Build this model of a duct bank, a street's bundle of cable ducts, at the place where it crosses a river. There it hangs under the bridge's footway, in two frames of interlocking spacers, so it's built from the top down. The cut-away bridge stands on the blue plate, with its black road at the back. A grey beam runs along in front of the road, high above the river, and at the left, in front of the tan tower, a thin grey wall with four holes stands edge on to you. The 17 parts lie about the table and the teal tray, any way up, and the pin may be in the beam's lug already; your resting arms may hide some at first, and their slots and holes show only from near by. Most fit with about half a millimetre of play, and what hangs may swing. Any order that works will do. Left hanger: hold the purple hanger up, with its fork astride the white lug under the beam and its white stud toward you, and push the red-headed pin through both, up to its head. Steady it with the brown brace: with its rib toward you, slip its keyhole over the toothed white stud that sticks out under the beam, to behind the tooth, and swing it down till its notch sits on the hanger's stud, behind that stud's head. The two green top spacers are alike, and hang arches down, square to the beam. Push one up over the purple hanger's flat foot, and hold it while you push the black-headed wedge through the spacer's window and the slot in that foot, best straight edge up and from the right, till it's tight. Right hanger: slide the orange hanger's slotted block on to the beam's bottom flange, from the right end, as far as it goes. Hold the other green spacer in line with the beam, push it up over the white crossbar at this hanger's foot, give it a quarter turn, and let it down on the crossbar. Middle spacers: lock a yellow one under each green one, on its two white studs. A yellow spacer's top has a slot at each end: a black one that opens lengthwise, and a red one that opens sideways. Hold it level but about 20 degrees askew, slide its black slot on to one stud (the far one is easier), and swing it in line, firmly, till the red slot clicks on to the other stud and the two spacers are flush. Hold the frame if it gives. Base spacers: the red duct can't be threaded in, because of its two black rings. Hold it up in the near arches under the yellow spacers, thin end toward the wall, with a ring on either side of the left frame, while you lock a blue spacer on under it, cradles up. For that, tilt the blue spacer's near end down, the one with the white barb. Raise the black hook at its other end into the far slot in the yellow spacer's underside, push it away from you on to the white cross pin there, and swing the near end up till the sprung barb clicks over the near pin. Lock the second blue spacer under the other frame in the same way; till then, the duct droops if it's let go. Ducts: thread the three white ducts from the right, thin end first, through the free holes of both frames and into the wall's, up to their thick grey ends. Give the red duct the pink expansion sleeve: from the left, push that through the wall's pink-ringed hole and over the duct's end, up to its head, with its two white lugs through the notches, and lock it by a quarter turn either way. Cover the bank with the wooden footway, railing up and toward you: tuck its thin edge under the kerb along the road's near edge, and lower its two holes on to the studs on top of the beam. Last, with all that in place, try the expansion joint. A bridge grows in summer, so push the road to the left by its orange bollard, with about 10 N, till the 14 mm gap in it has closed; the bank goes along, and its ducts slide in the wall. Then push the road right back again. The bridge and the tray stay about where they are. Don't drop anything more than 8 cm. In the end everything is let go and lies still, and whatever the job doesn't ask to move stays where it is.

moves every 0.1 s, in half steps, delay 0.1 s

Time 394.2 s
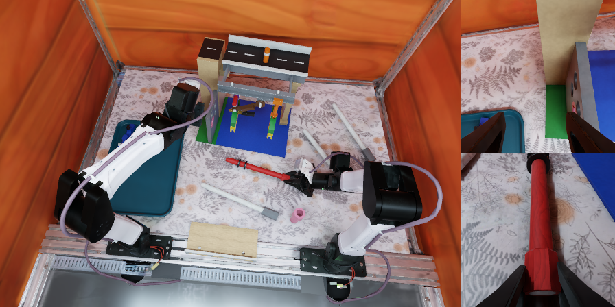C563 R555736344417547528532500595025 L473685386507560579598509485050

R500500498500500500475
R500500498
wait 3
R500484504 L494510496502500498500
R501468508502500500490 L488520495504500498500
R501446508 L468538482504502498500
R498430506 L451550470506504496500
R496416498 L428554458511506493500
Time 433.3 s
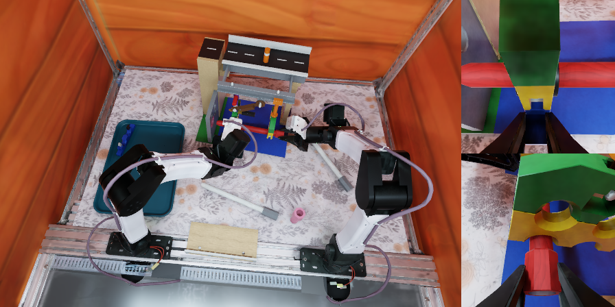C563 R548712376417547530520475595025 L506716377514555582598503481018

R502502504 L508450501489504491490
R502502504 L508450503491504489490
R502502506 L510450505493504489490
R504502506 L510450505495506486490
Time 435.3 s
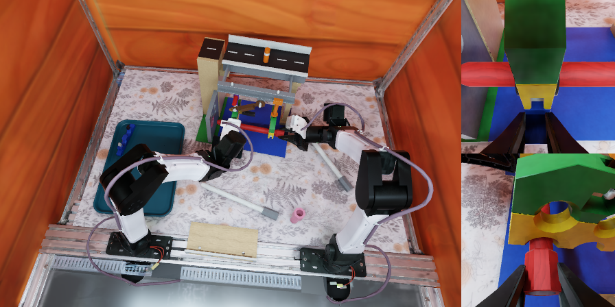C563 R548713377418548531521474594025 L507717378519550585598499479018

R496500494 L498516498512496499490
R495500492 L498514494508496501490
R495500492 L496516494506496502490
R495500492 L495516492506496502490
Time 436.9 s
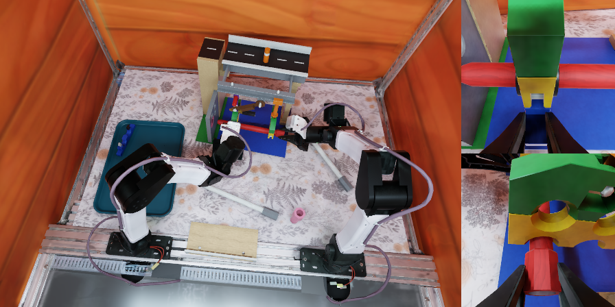C563 R548713377418548531521475594025 L507717378518543589598499480018

R498498498 L498512498
L496512498
L498510498
L498510498
L498510498
L498510498
L498510498
L498510498
R506522504498504494490 L502492494492502503490
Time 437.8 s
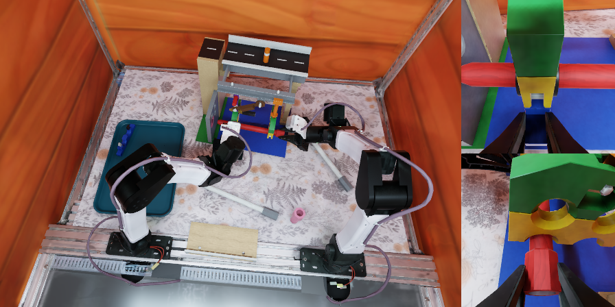C563 R548713377418549531521475594025 L507717378518543589598499480018

R515546509493510489490 L507476491486504499490
R515544509493510489532 L507478491486504501532
R515544507495508488532 L505480492488504499532
R515542507495510488526 L507480491492504497525
R515536507495508488500 L512474495496506494500
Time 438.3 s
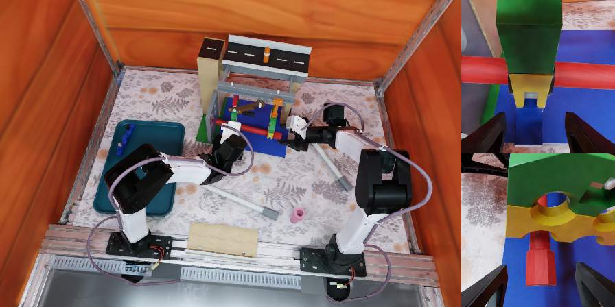C563 R548714377418549531521476595055 L506718377516548587598501482048

R513534507497508490500 L514468499499506492500
R513534507497508490500 L516464501499506490500
R510530505497508490500 L516464501501506490500
R508524503497506492500 L512472501501504492500
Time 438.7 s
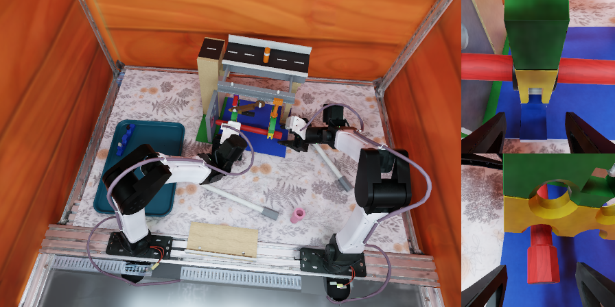C563 R549715377419550531522476595056 L506718377515549586598501482048

R506500500500502498500 L506490500
R504480496502498502500 L502504500
R517468489 L491510491498500504500
R533458481 L481514486498496506500
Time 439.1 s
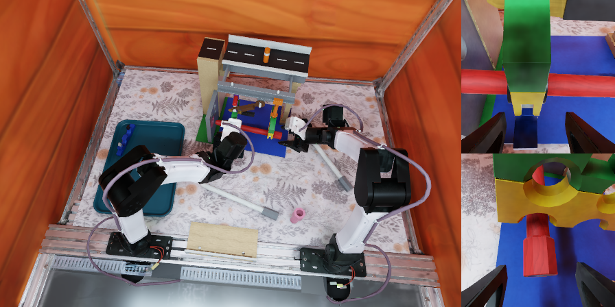C563 R550717378422553533523475594056 L508714377519547586598498480048

R542450478 L475504464498496506500
R542438477504496506500 L471496444498496506500
R523432482507494507500 L459494445500498504493
R505434488509492507500 L446494458502498502493
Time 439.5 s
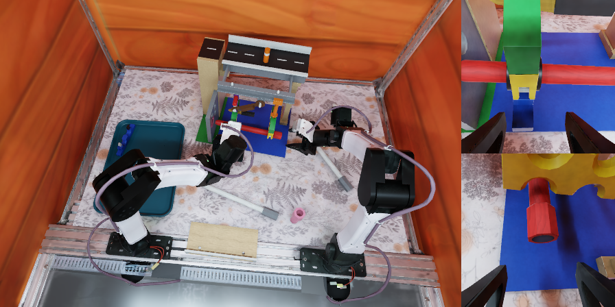C563 R557718375424556533524478594056 L508712372521548585597496478047

R495440490509492509500 L410516477500494504490
R493444493509494509500 L387528487500496506494
R494444495509494509500 L357536496500496506493
R494446496509496507500 L347534496504500506495
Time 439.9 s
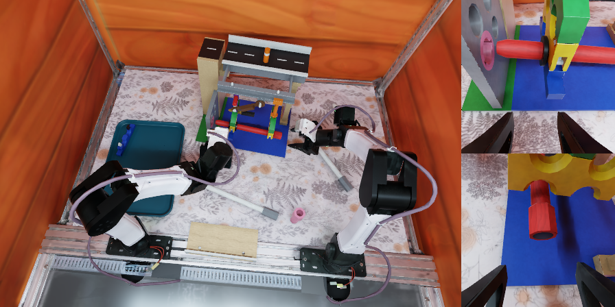C563 R558716375423555532523477595056 L495712367520549585598496480035

R496452498509496507500 L347528494506506504500
R498468500504498506500 L353524494508512503500
R500488500 L359522493508514503500
L365522491508518505500
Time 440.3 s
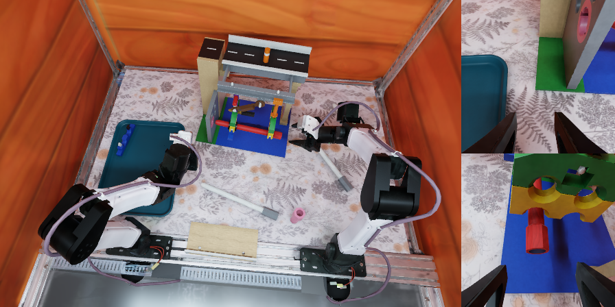C563 R557709375421551533522474594056 L465717366514550586599497486032

R500506500 L368530487507522507500
R500506500 L370538482503526508500
R500506502 L374536482503528508500
R500506502 L380530484504532506500
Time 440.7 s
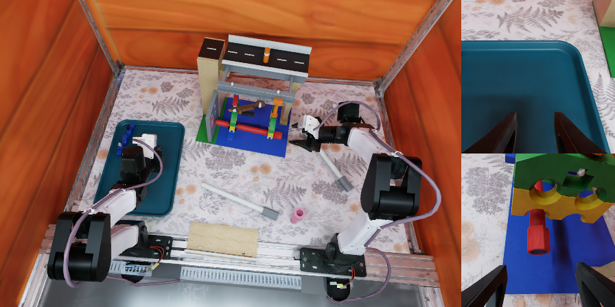C563 R557709374420551532522475594056 L436722365510551585600496491032

R500504502 L388530483504534506500
R500504502 L389520489509534507500
R500504502 L405508498513534509500
R500504502 L423514494511530509500
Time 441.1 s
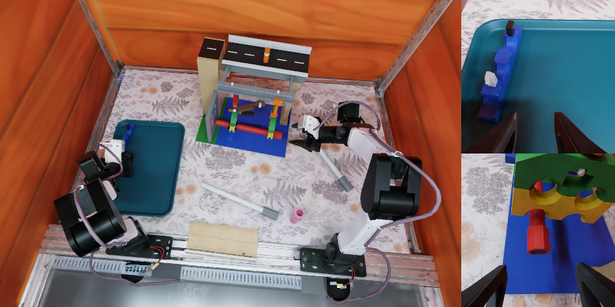C563 R557709374420551532522475594056 L413727363511554584599495490032

R500504502 L459520489507528507500
R500504500 L481522486504522504500
R500504500 L503518488502518502500
R500504500 L511516489500514500500
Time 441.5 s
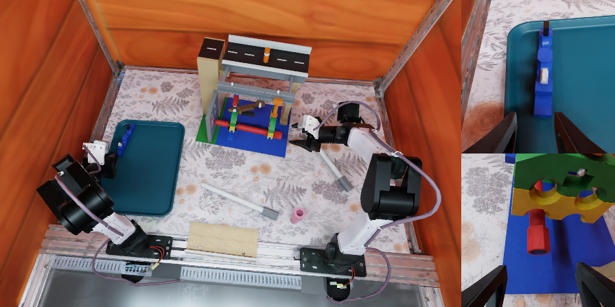C563 R557709374420551532522475594056 L399728363514551585599501483032

R500504500 L513514491500512498500
R500504500 L511514493500508496500
R500504500 L509514493500506496500
R500504500 L509516493500506496500
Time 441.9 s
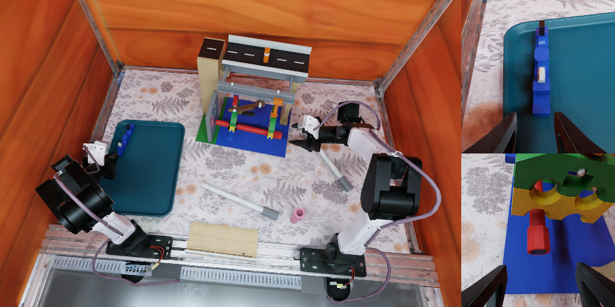C563 R557709374420551532522475594056 L400728362517550585598502480032

R500504500 L507514493500504496500
R500504500 L506508496
R500504500 L504504496
R500504500 L504504498
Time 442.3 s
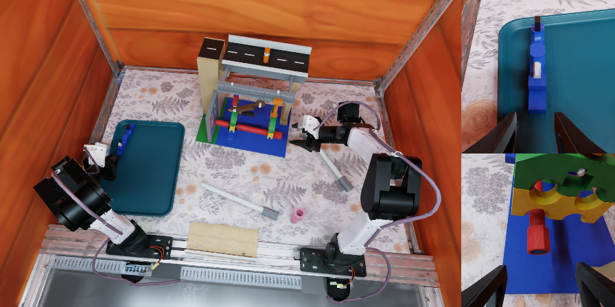C563 R557709374420551532522475594056 L400729362519550585597500478032

R500504500 L502504498
R500504500 L502504498
R500504500 L502502498
L502502498
L502502498
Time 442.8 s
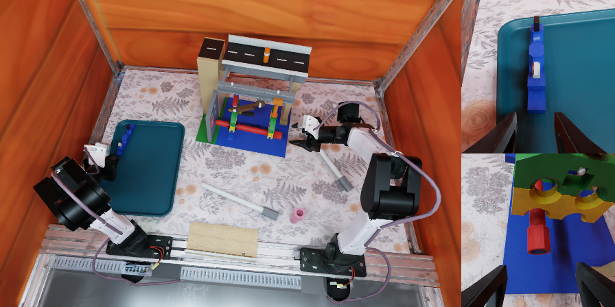C563 R557710374420551532522475594056 L401729362519550584597500477032

L502502498
hold
hold
hold
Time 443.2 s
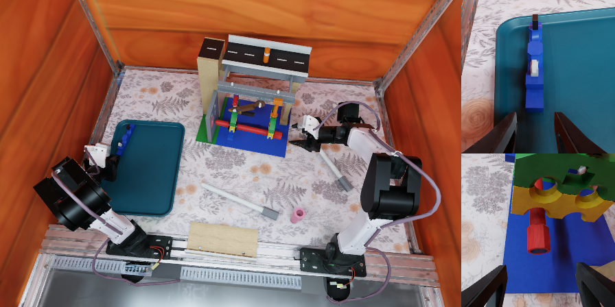C563 R557710374420551532522475594056 L401730361520550584597500477032

hold
L495498508500498504500
L491498515503496508500
L496504520502498506500
L498510522
L499512518
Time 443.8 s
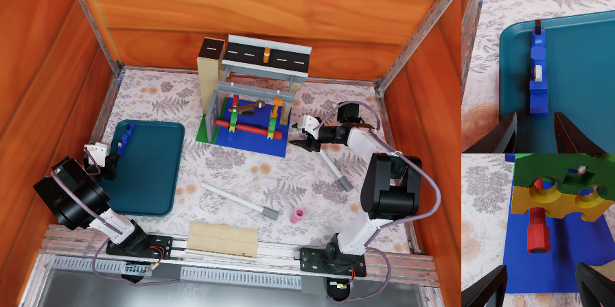C563 R557710374420551532522475594056 L400730363519548585597502477032

L499510516498496500500
L497510516498494500500
L499512516496494498500
L499512514496496498500
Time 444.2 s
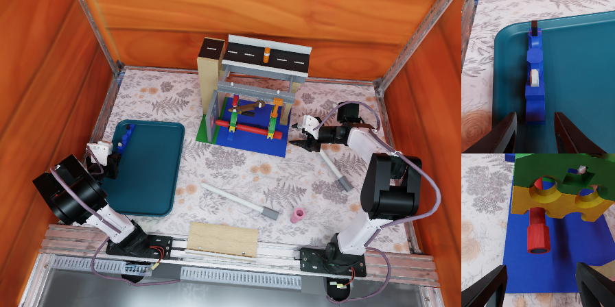C563 R557710374420551532522475594056 L402731365520548585597502476032

L499512514
L497510512
L495506510
L493504509496494502500
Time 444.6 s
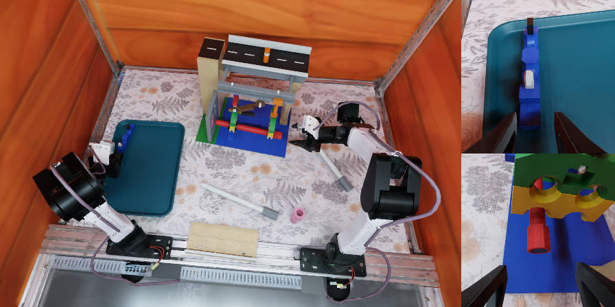C563 R557710374420551532522475594056 L403732366522548585597500476032

L493504507496494502500
L493504507496494502500
L493504507
L493502507
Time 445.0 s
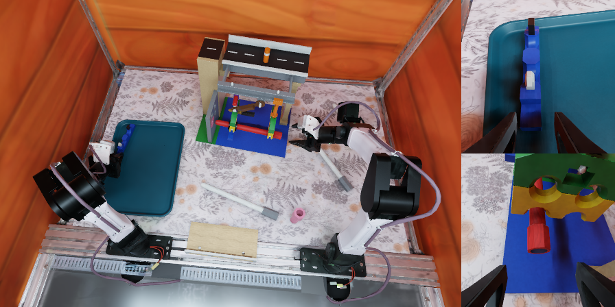C563 R557710374420551532522475594056 L403732366521548585597500476032

L494502504
L494500502
L496498502
L496496502
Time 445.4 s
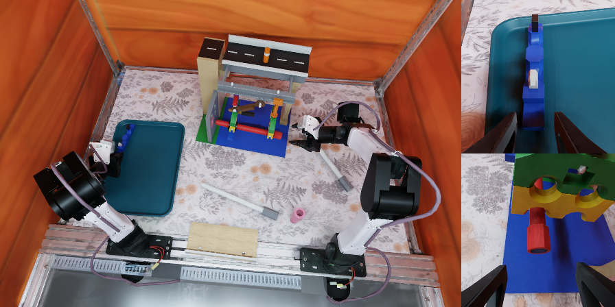C563 R557710374420551532522475594056 L402733366519550585598500478032

L498496502
L498496502
L498496502
L498496502
L498496502
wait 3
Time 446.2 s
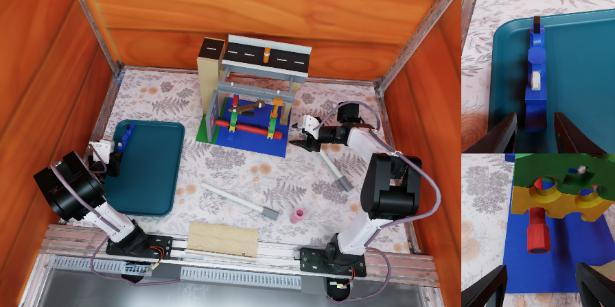C563 R557710374420551532522475594056 L402733367518550585598501478032

L502502502
hold
L502504506
L503504508
L503506510
L501504512
L499504512
L499504512
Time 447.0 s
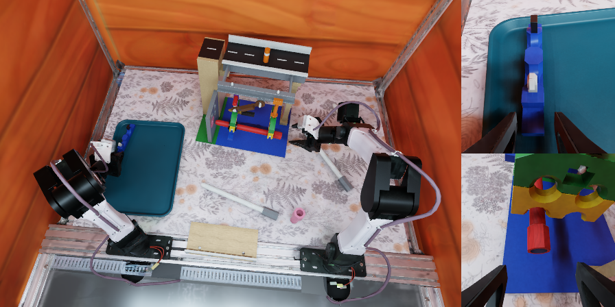C563 R557710374420551532522475594056 L403733368520550584597500477032

L499504512
L499504512
L499504512
L497504512
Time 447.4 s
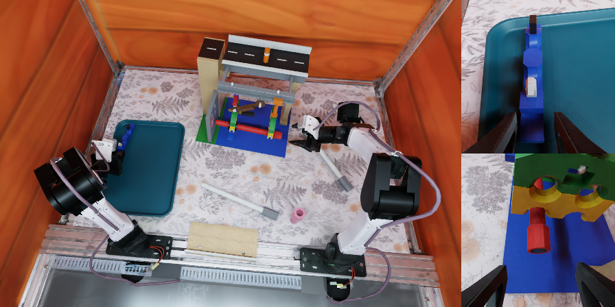C563 R557710374420551532522475594056 L403734369520550584597500477032

L497504512
L497504512
L499504510
L499502508
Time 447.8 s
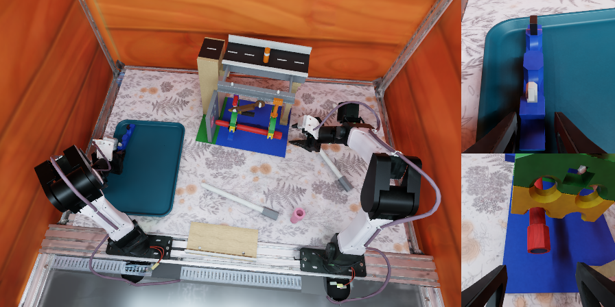C563 R557710374420551532522475594056 L403735370520550584597500477032

L498502506
L496500506
L498502504
L498500504
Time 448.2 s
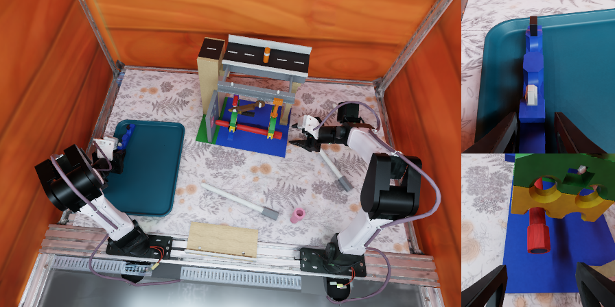C563 R557710374420551532522475594056 L403735371520550585597500477032

hold
hold
hold
hold
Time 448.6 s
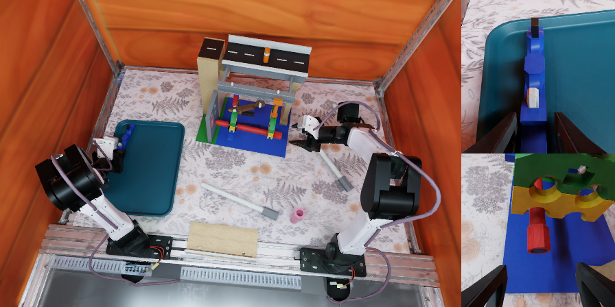C563 R557710374420551532522475594056 L403735371519550585598501478032

hold
hold
hold
L500502498500502498468
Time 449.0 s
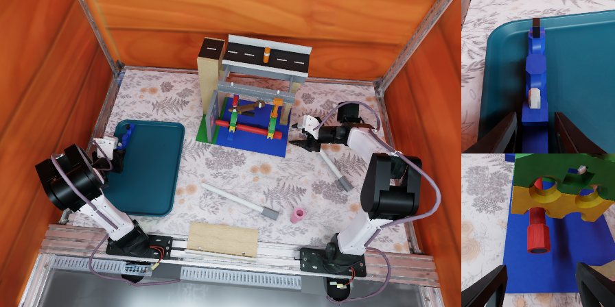C563 R557710374420551532522475594056 L403735372518550585598501478032

L500502498500502498468
L500502498500502498483
L504502498500502498483
L504502498500502498483
L504502498
hold
L504502498
L504500498
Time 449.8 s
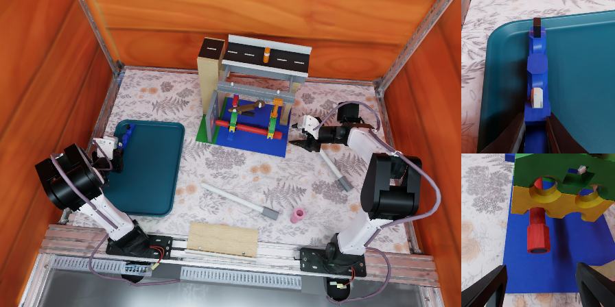C563 R557710374420551532522475594056 L403735372519549585598501478018

L504500498
L504502498
L504502498
hold
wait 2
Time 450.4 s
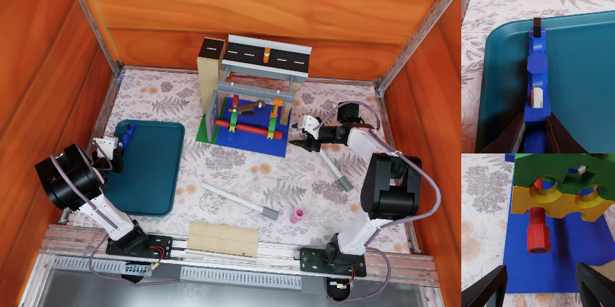C563 R557710374420551532522475594056 L403735372519549585597500477018

L504490496
L505480494498500498490
L505452494
L504424496
L512412501498498500490
L522414504496498500490
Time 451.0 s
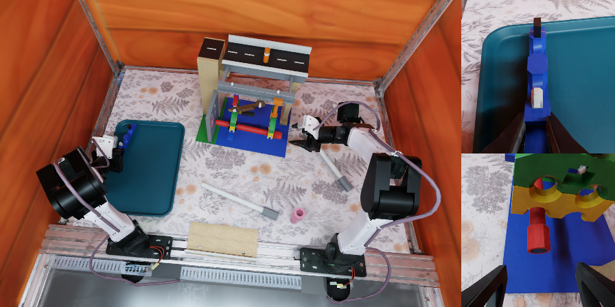C563 R557710374420551532522475594056 L404730370521550584597498477018

L557452489484496495490
L587486479473492490490
L609498461465486491490
L618504444459480491490
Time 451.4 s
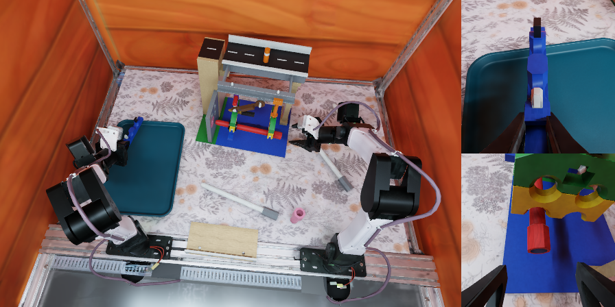C563 R557710374420551532522475594056 L416720370525553581596496473018

L614506421459472495490
L601510408462466499490
L588518395464464501490
L577520391466464503490
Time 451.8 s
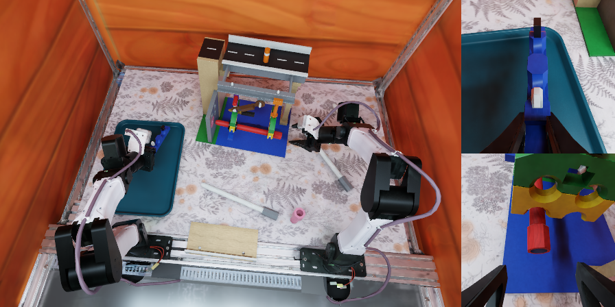C563 R557710374420551532522475594056 L441717360529564571595489472018

L572506396474468500490
L570490404482470499490
L558478405490472497490
L551464412498474496490
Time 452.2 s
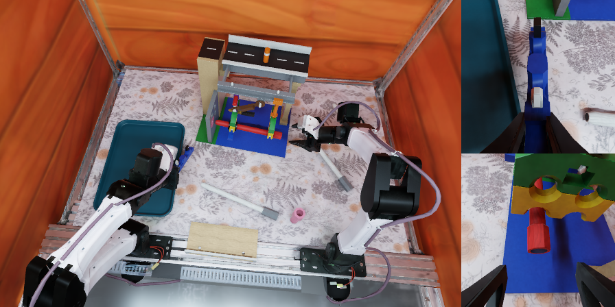C563 R557710374420551532522475594056 L462718341532574560594484470018

L545440442512472497490
L546426468520470496490
L564412517530466494490
L584408551536464493490
